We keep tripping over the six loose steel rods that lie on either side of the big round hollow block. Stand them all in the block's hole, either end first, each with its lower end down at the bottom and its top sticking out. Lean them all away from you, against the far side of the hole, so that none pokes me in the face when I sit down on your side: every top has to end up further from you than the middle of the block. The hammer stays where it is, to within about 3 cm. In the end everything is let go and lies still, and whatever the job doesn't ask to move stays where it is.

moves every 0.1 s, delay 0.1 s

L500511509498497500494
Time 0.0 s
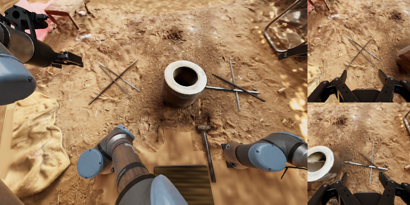C566 R637585338497587549600502504087 L413589330502588547600496502087

L499522517496493500494
L498544534492486500484
L497563548489481499484
L497578559487476499477
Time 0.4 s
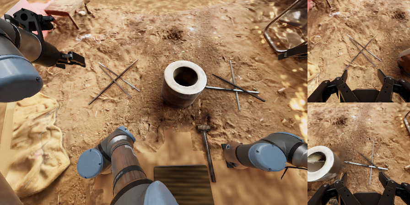C566 R637585338497587549600502504087 L412594334500590544600496508083

L498588566485473498479
L499594569485472498475
L499597570484472497480
L500600570485472496477
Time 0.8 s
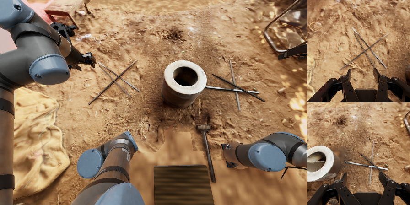C566 R637585338497587549600502504087 L411614349494594532596497529063

L499600569485472495482
L499601568486473495481
L499602567486473494485
L499599562488476494486
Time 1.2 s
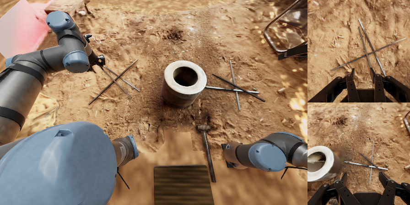C566 R637585338497587549600502504087 L411638365492598518586498551044

L499595557489477494490
L499582546491482495493
L499569537493485495500
L500548525495490497500
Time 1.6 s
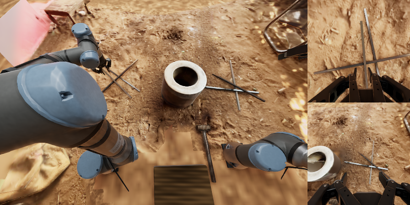C566 R637585338497587549600502504087 L410661379494600507575500566033

L500530516497494498500
L500516509499497499500
L500507505
L500503503
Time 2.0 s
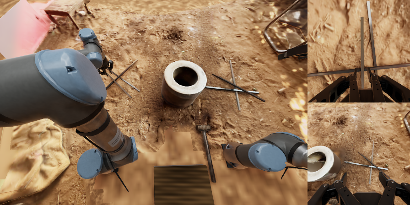C566 R637585338497587549600502504087 L410670383496600503570500571032

L500501502
hold
hold
hold
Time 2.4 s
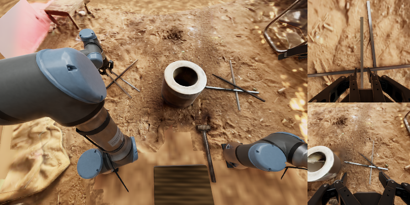C566 R637585338497587549600502504087 L410671384496600504570500571032

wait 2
L501510500498500498500
L501521500496500496500
L501529500496500496500
L501534499496500496500
L500532499497500498500
L500528500
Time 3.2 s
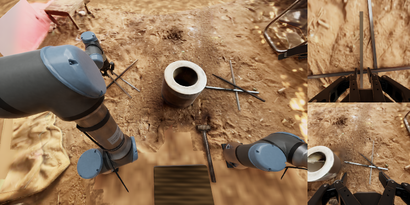C566 R637585338497587549600502504087 L411676384499600501570500571032

L500524499
L500521498
L500515498
L500510498
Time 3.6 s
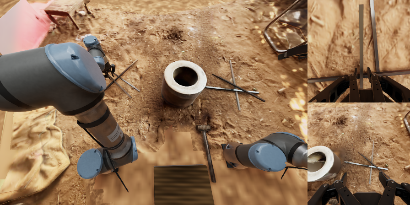C566 R637585338497587549600502504087 L411682385500600500570500571032

L500506498
L500504498
L500502499
hold
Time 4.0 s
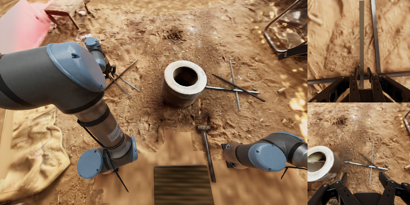C566 R637585338497587549600502504087 L411684384500600500570500571032

hold
hold
hold
L500499500500500500468
L500499500500500500468
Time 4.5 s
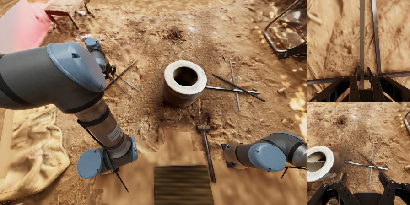C566 R637585338497587549600502504087 L411684384500600499570501571032

L500499500501500500468
hold
L500499501501500500477
L500499500500500500489
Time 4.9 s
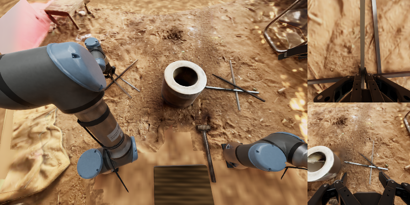C566 R637585338497587549600502504087 L411684384500600499570501571011

L500499501500500500489
L500500500500500500489
hold
L501490500
L502481500
L510460501502502501490
L518442502503504503490
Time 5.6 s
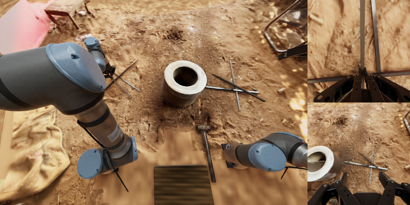C566 R637585338497587549600502504087 L411682384500600500570500571011

L531425502505506505490
L540413502507508507490
L549407502509510508490
L555404502510511509490
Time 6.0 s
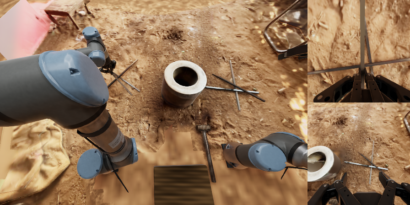C566 R637585338497587549600502504087 L417666385496600504573500568011

L559404502511512509490
L562404501512512509490
L565405501512513509490
L567406502513513509490
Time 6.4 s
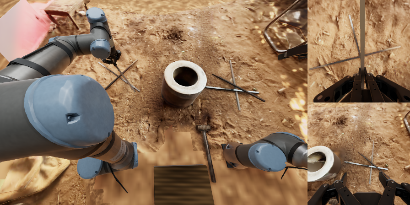C566 R637585338497587549600502504087 L431643385490599513579500561011

L570408502514513509490
L572410502514513509490
L577414502515514509490
L580417502516514509490
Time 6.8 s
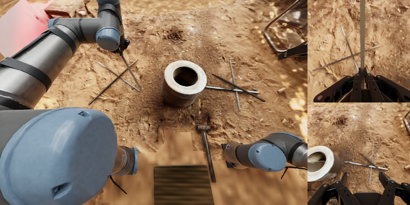C566 R637585338497587549600502504087 L448621386485595526586500551011

L586423503517515508490
L590427503518515508490
L595434503519515508490
L599439503520515507490
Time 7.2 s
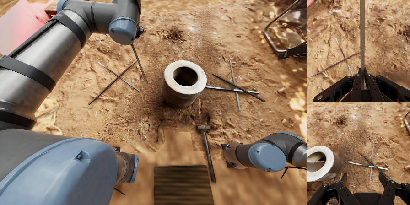C566 R637585338497587549600502504087 L468602387482590540591500540011

L603447504520515507490
L606453504521516506490
L608460504521516506490
L611465504522516505490
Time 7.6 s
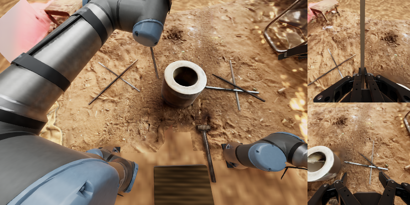C566 R637585338497587549600502504087 L492588388483580557596500528011

L612472503522516505490
L614477503522515504490
L609483503521514503490
L603487502520513502490
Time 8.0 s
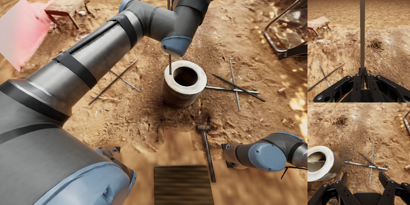C566 R637585338497587549600502504087 L519581389489568573599500515011

L587492502517511501490
L573495501514509501490
L550498501509506501490
L532499501506504501490
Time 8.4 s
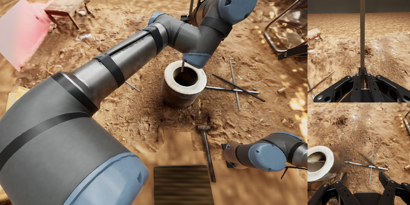C566 R637585338497587549600502504087 L540578390496556582600500505011

L517500501503502500490
L509500501
L504501500
L502501500
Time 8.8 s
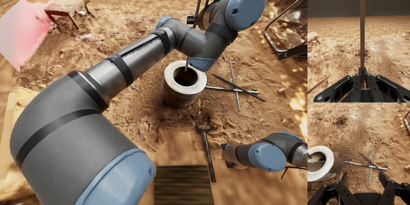C566 R637585338497587549600502504087 L546578390498553585600500503011

hold
hold
hold
hold
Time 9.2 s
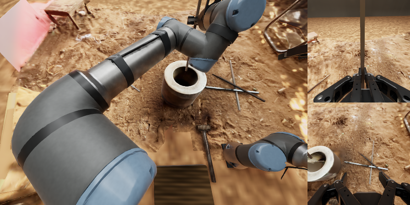C566 R637585338497587549600502504087 L547578390498553585600500503011

hold
L499516498
L499532496498500500490
L499559493496501500490
L499581489495501500490
L499597486494501500490
L499607483493501500490
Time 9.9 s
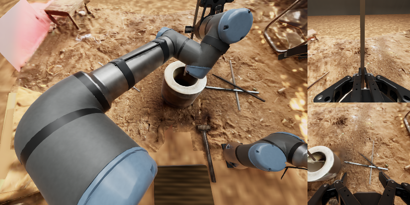C566 R637585338497587549600502504087 L546590388498555583600500502011

L499608479493501500490
L499606477493501500490
L499593476493500500490
L499581477494500500490
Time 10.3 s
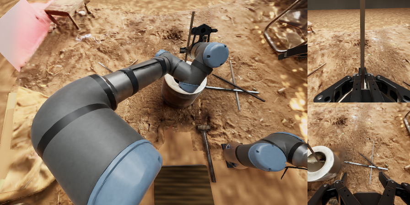C566 R637585338497587549600502504087 L546615384499560580600500502011

L499564479495500500490
L499551481496500500490
L500538484497500500490
L500529487
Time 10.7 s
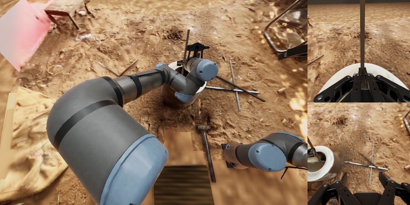C566 R637585338497587549600502504087 L546632379499563578600500502011

L500519491
L500512494
L500507496499500500514
L500504498499500500508
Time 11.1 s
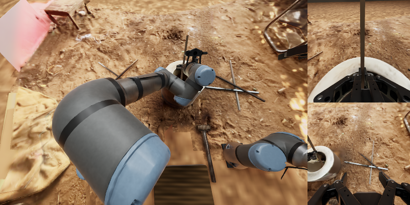C566 R637585338497587549600502504087 L546637377499564577600500502011

L500503499500500500508
L500501500500500500508
L500501500500500500506
hold
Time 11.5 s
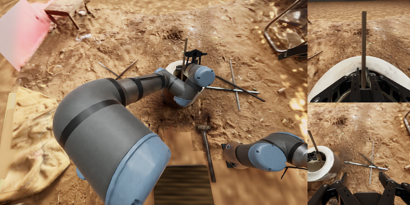C566 R637585338497587549600502504087 L546638376499564577600500502020

hold
hold
L497489494499501500500
L494478488
L472465484496505500500
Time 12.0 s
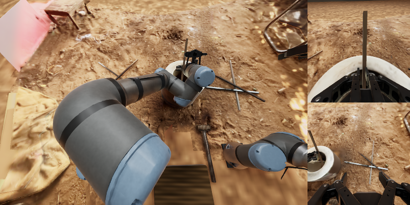C566 R637585338497587549600502504087 L546638376499564576600500502018

L452455481493508500500
L428457486490511501500
L411461490487514501500
L400470496486515501505
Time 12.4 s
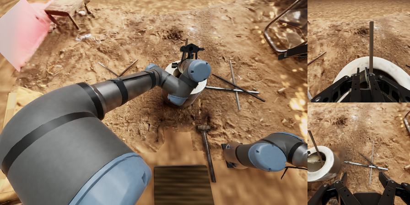C566 R637585338497587549600502504087 L536629372503568573600500496018

L394477501485516502505
L390484505485517502506
L389489508485517502506
L388494510485517503505
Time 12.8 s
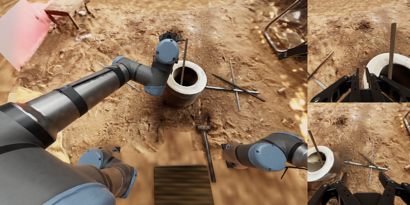C566 R637585338497587549600502504087 L511623373510577563599501483022

L388498511485517503500
L388504512485517504500
L388510512485517504500
L390518513486517505500
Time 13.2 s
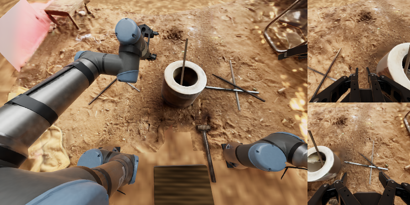C566 R637585338497587549600502504087 L484623376516585550595501469026

L391525513486516505500
L395536512487516506500
L398546512487515506500
L404558510488514506505
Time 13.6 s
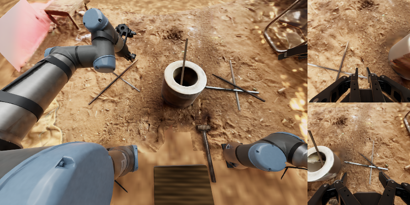C566 R637585338497587549600502504087 L458629379518591537590500456026

L410566509489514506505
L418576508490512505505
L425583507491512505505
L435585506493510505500
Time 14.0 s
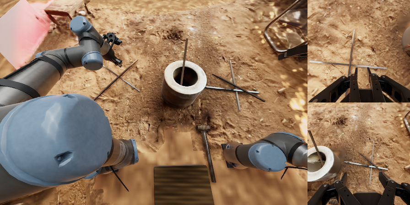C566 R637585338497587549600502504087 L436645381517595526584500446030

L444585504494508504500
L457574502495506503500
L467563501496505503500
L478543500498503502500
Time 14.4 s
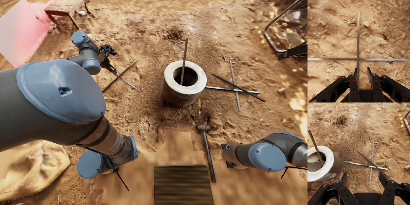C566 R637585338497587549600502504087 L422665383515597519580500440031

L487527500
L493515500
L496507500
L498503500
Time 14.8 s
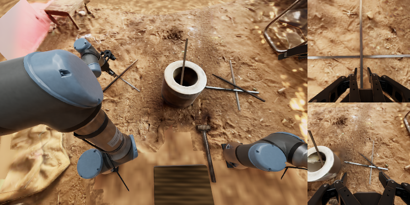C566 R637585338497587549600502504087 L418673383514597518579500438031

L498501500
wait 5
L501505499496500503500
L501509499492500506500
L501515499487500510500
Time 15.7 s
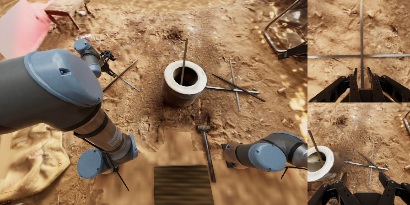C566 R637585338497587549600502504087 L418674383514597518579500438031

L501519499484501512500
L501523500485501511500
L501526500488501510500
L501526500492500507500
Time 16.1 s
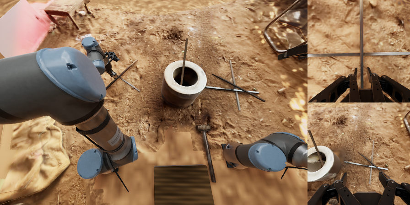C566 R637585338497587549600502504087 L418678382505600505579500438031

L501526500495500504500
L501522501498500502500
L501519501
L501513501
